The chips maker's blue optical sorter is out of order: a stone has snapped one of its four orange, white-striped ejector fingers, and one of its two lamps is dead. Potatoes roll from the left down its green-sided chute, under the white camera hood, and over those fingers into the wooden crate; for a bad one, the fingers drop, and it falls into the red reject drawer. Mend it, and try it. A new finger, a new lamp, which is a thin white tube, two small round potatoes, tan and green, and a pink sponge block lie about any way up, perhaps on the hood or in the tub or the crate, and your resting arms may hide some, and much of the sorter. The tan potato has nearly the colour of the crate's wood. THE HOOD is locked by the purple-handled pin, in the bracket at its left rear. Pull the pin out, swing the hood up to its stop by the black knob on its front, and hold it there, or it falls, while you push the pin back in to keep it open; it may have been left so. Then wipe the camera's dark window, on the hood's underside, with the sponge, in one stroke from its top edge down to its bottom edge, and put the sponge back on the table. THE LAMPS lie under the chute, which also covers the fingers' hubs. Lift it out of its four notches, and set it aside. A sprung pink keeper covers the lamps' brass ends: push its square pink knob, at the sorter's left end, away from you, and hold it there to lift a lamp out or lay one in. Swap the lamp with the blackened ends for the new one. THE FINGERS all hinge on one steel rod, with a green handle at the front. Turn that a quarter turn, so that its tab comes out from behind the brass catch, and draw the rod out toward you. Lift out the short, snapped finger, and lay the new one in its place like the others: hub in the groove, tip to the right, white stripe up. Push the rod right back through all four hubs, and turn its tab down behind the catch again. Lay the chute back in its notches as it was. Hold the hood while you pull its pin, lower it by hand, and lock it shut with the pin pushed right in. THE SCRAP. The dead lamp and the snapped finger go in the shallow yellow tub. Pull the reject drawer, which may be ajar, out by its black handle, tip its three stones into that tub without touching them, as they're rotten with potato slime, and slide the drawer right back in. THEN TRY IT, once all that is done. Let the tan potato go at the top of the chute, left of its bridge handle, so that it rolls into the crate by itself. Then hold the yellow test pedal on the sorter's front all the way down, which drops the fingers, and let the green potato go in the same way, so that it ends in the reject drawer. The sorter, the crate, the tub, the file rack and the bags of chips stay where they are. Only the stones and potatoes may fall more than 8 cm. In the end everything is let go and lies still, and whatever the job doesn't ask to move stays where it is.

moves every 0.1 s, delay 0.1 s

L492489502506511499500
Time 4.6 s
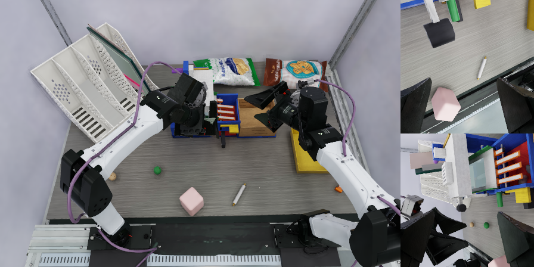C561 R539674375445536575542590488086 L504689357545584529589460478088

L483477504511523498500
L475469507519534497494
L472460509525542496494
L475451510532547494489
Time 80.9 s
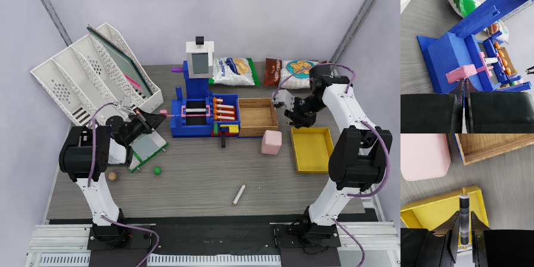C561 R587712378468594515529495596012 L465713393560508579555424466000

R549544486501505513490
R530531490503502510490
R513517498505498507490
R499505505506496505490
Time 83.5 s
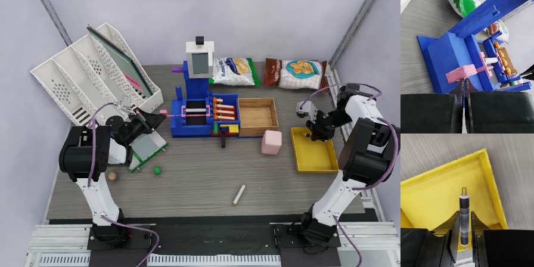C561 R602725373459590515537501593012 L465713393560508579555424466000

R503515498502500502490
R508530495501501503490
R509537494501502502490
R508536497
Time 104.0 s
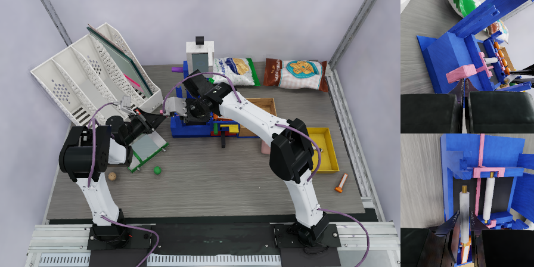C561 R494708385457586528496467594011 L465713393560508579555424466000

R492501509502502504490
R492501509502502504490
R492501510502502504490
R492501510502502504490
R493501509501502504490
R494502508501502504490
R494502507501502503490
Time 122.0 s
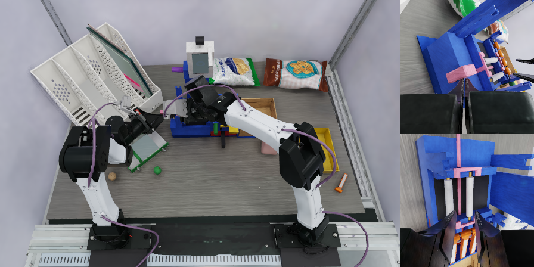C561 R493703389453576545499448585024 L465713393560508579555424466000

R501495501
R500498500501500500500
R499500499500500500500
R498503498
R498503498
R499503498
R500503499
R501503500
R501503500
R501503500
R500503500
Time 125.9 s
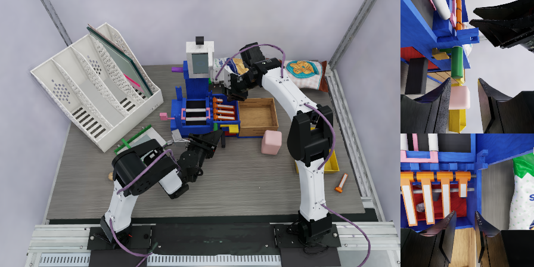C561 R524707407438576519502477597024 L515710372536503593515401498034

R499500494497498501500 L493511494498500504500
R499500494497498501500 L493511494498501504500
R499500494497498502500 L493511494498501504500
R499500494497498502500 L493511494498501504500
R499500494497498501500 L493511494497501504500
R499500494497498501500 L493511494497501504500
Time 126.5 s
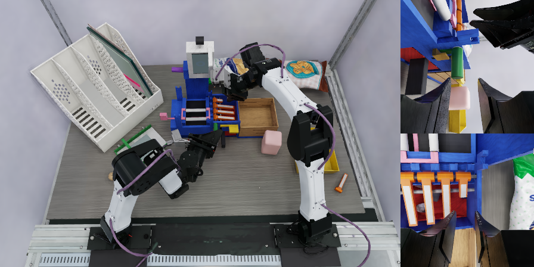C561 R523707407437576519502477597024 L515710372536503593515401498034

R500500495497498501500 L494510494498501504500
R499500495497498501500 L495509495498501503500
R499500495498498501500 L495509495498501503500
R499500496498498501500 L495508495498501503500
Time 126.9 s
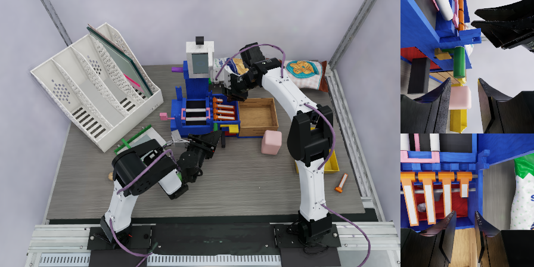C561 R523707407438576518501478597024 L515711372536504593515401498034

R499500496498498501500 L495508495498501503500
R499499496498498501500 L495508495498501503500
R499499496498498501500 L495509495498501503500
R499500496498498501500 L495509495498501503500
R499499496498498501500 L495507496498501503500
R499500496498498501500 L497505497
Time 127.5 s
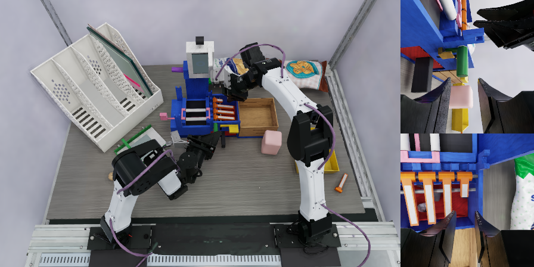C561 R523707407438576518501478597024 L514712372535505593516401499034

R499500496498498501500 L497505497
R499500496498498501500 L497505497
R499499496498498501500 L497505497
R499500496498498501500 L497505497
R499499497 L497504497
R499499498 L498502499
R499499498
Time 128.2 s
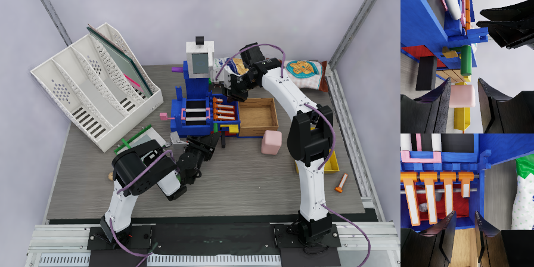C561 R523707406437576517501479598024 L513713371535506593517401500034

R499499498
R499499498
R499499498 L502501508
R499499498 L504503516498501502500
R499499498 L506502522
R499499498 L510498526
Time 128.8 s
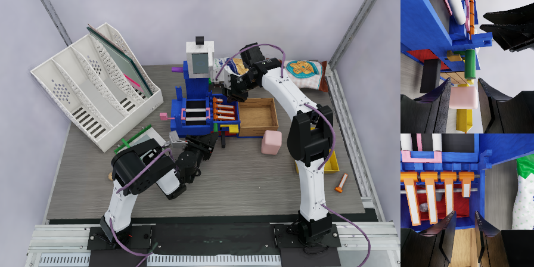C561 R523707406437576517501479598024 L512714374534508594519402502034

L511497518
L510501509
L508504503499502500465
L507504502499502500465
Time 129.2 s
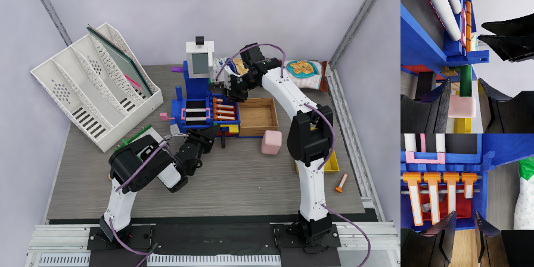C561 R523707405437576516500480598024 L513713378534508594518402502029

L507502502500501500476
L507503502500501500485
L507503502500501500485
L507503502500501500485
L507498502501500509490
L506493501502499519490
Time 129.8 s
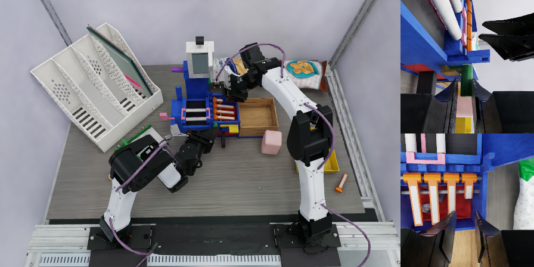C561 R523707405436576515500480598024 L513713378535508593519402502016

L506493501502499527490
L505494502501499533490
L504494502501500534490
L504495501501500534490
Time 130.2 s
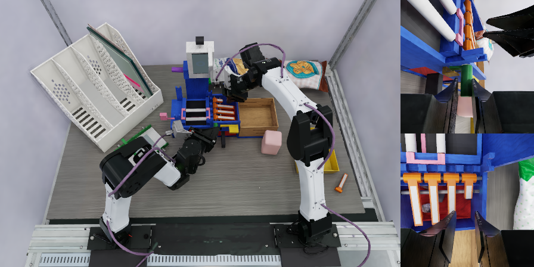C561 R523707405436576515500480598024 L513713378532516593540409502016

L503494501501500534490
L503494501501500533490
L502494501501500534490
L502494500501501534490
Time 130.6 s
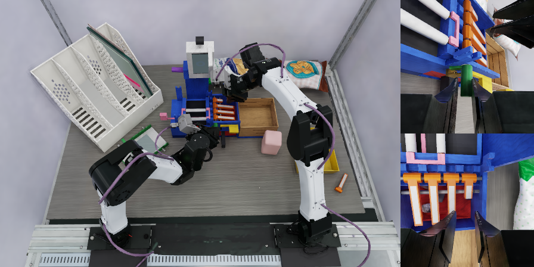C561 R523707405436576515500480598024 L513713378526525593567426502016

L502499500500501535490
L501503500499501535490
L501503500499501535490
L500502500499501535490
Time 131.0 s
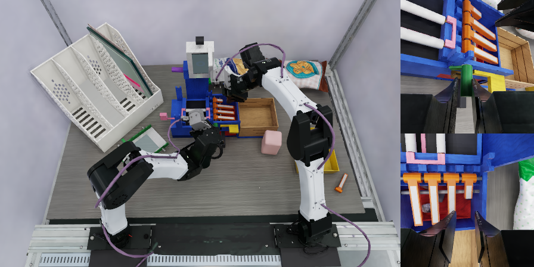C561 R523707405436576515500480598024 L513713378517532593587451501016

L501502500499501526490
L501502500499500517490
L501502499499500509490
L501502499500500505490
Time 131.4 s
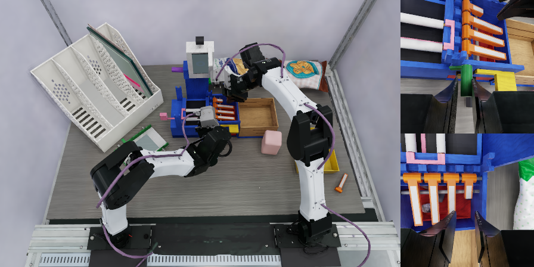C561 R523707405436576515500480598024 L513712378510537593596473500016

L498504491499499503490
L495507483499499502490
L495507483
L495506485
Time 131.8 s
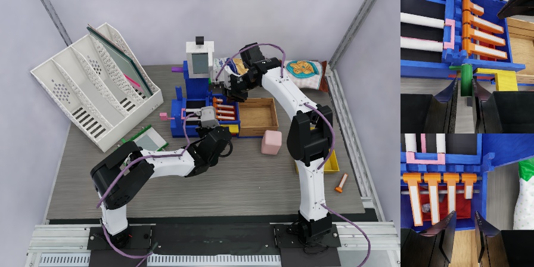C561 R523707405436576515500480598024 L513713376510536593596473500016

L498502493499499500490
L502500499500499499490
L502500499
L502500498
L502500498
L502500499
L502499499
L502500499
L502500499
L502499498
L502500499
L502500499
L502500498
L502500499
L502500499
L502499499
L502500498
L502500499
L502500499
L502499499
L502499499
L502500499
L502500499
L502500499
L502500498
L502500498
L502500499
L498502488499499500490
L495503479499498501490
L494504479
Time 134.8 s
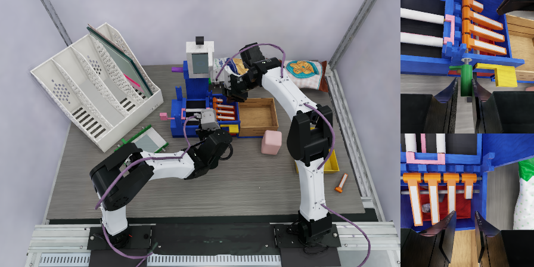C561 R523707405436576515500480598024 L513713375510536593596473501016

L494503475
L495502476
L495502480
L495502480
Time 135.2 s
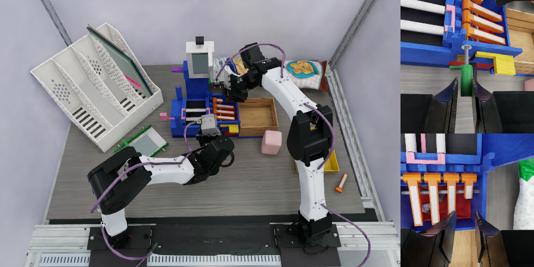C561 R523707405436576515500480598024 L513713369509536593597474501016

L495501482
L495501482
L495501484
L495501489
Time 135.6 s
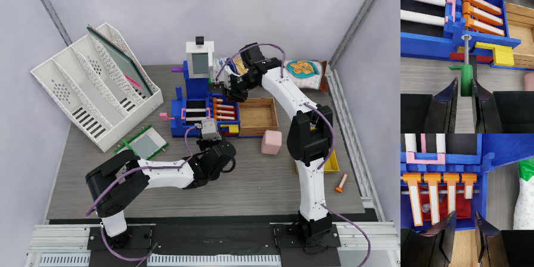C561 R523707405436576515500480598024 L513713366509536593597474501016

L495501492
L497500495
L500498497500499499490
L502497498
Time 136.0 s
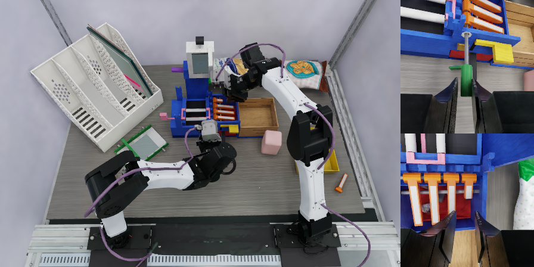C561 R523707405436576516500480598024 L513713365509536593597474501016

L504496499501500498490
L504496499
L503496499
L504496499
L504496499
L504496499
L504496499
L504496499
L503496499
L503496499
L503496500
L503496500
L503496500
L503496500
L503496500
L503496500
L503496500
L503497500
L502497501
L502497501
L502497501
L502497501
L502497501
L502497501
L502497501
L502497501
R495499508502501501500 L501499501
R491497516504501501500 L500501501501500500490
R488501516504501501496
R487506512
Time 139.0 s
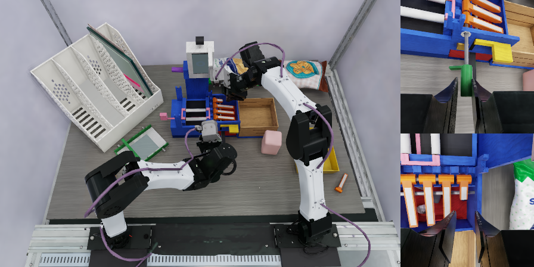C561 R522706408436575518500477597023 L513712365509536593596474501016

R488510503
R486510501
R485509500
R485509500
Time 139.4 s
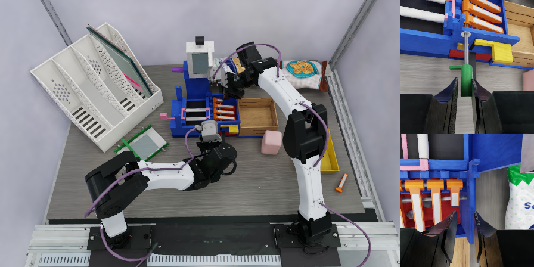C561 R520709411436575519501476597021 L513712365509536593596474501016

R486509501
R486510501
R488510499
R490510498
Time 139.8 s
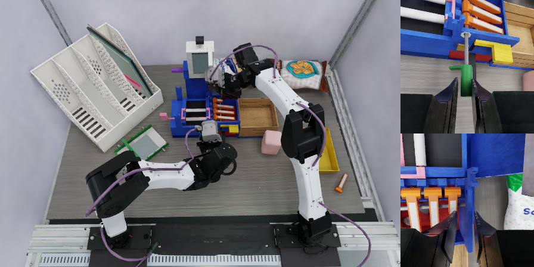C561 R518710412436574520501474597021 L514713365508535593596474501016

R492512495497500500500
R492514493496499500500
R493516491495499499500
R493518488494499499500
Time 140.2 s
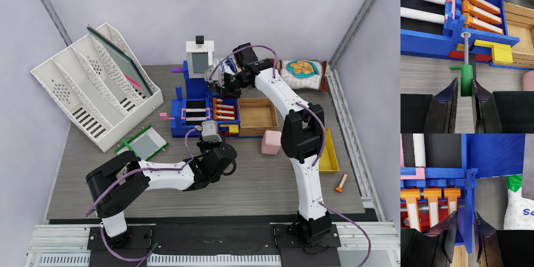C561 R518710412436574520501474597021 L514713365508535593596473501016

R493520486493499499500
R493520486493499499500
R493520486493498499500
R494520486493499499500
R494520486493499499500
R494520486493499499500
R493520486493498499500
R493520486493498499500
R493520486493499499500
R494520486493499499500
R493509489494498500500 L499500500
R493498492494498501500 L499500501501500500490
R497494495494499501500
R501491498495499502500
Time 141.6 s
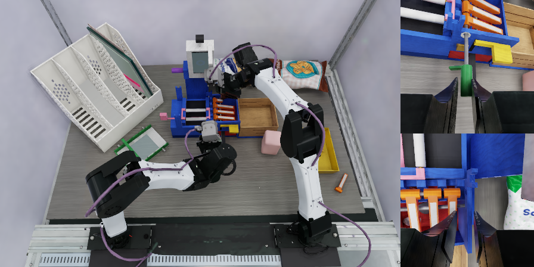C561 R518709411436575518499476597021 L514713365509535593596473501016

R502488501498499502500
R501485505501498502500
R501482505502498503500
R503479505502499504500
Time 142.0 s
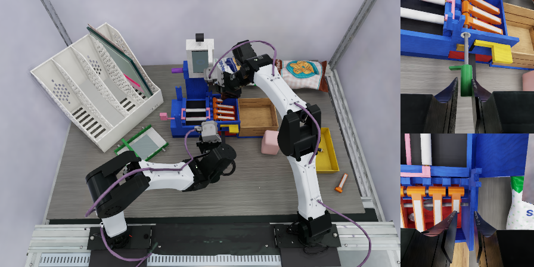C561 R518708411438577514496479598021 L513713365509535593596473501016

R507477502503500505500
R511476499504501506500
R514478495503501505500
R517475491503501505500
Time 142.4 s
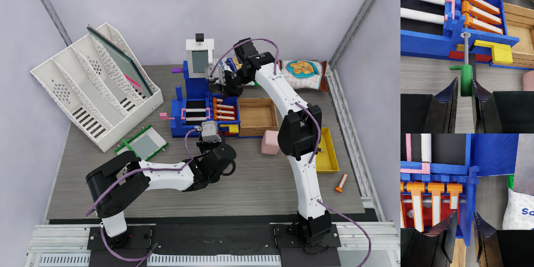C561 R521708411437576515496478598021 L513713365509534593596473501016

R514470489504500505500
R511470485504499505500
R505474487503498505500
R500479489503498504500
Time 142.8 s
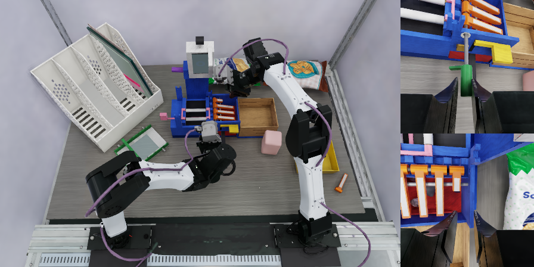C561 R526704409437576517499477597021 L514713365509534593596473501016

R495491492501498503500
R493500492499499502500
R493503493498500501500
R492505493497500501500
